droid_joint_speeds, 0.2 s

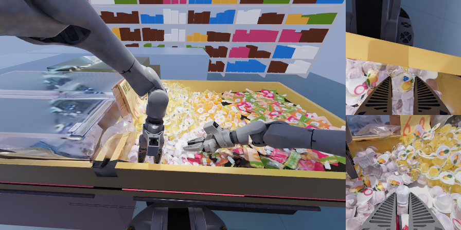R joints -11 -66 -88 -102 57 -9 23, 409 -51 70, 35 74 -57, 90 -43 0, 31. L joints -51 6 153 -91 -20 -28 -47, 286 136 70, -10 18 -98, -13 97 19, 59. Base. Camera -119 26 610, 84 0 -55, 0 -100 0

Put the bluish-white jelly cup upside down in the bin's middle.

[-0.03, 0.03, -0.01, 0.04, -0.02, 0.04, 0.00, 0.77, 0.01, 0.01, 0.02, -0.05, 0.01, 0.08, 0.06, 0.50, 0.000, 0.000, 0.00]
